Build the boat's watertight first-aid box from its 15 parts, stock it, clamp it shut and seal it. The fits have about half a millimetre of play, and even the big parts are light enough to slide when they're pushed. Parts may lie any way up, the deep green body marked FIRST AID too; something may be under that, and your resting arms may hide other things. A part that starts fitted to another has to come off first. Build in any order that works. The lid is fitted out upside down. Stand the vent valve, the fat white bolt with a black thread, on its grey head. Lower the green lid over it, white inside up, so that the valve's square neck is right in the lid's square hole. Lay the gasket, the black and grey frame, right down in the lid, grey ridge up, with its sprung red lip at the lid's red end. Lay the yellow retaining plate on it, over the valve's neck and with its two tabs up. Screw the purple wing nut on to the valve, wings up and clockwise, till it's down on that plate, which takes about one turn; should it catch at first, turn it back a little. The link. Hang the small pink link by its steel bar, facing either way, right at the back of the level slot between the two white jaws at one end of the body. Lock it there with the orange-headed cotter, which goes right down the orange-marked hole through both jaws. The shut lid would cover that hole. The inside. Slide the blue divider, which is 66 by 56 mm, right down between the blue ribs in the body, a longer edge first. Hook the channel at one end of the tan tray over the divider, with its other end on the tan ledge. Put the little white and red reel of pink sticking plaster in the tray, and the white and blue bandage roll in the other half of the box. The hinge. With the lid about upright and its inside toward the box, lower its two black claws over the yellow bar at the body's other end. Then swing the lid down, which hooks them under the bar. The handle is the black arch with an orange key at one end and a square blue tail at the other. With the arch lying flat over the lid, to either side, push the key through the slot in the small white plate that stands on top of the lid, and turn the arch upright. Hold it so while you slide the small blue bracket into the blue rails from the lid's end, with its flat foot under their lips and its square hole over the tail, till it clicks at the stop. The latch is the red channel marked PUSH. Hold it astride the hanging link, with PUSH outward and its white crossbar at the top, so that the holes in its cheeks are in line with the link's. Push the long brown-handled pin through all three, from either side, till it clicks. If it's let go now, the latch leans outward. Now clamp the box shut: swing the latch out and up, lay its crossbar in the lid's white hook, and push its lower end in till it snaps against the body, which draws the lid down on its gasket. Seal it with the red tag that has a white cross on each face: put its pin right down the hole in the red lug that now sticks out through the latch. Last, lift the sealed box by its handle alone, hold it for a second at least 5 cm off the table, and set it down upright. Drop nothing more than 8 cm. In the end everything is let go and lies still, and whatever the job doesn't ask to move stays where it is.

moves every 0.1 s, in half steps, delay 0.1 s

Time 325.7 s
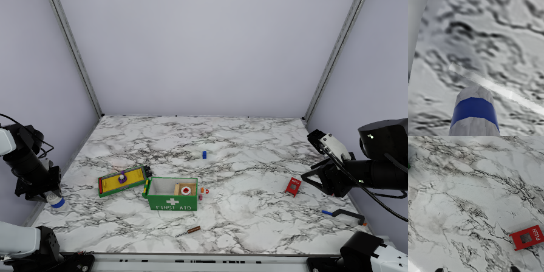C541 R573609335457570557579499561044 L386644339500600501589500545036

L590448497497508496490
L565464494495502497490
L565464498497504496490
L570466502497506496490
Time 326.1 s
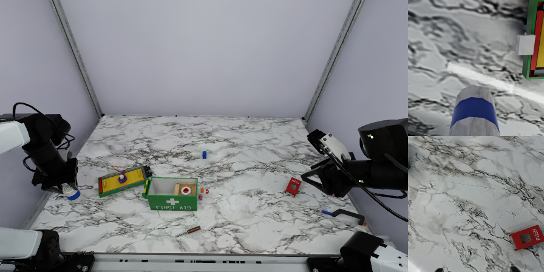C541 R573609335457570557579499561044 L399638341500600501593500536036

L583464507499510497490
L569470504499508497490
L567474503499506497490
L569474504496506498490
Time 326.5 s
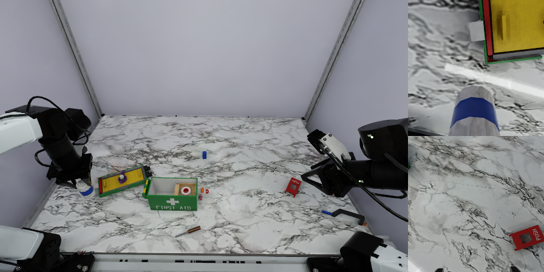C541 R573609335457570557579499561044 L410634343500600501596499529036

L585470508496510498490
L568474506498508499490
L564476504499506497490
L567474503498508499490
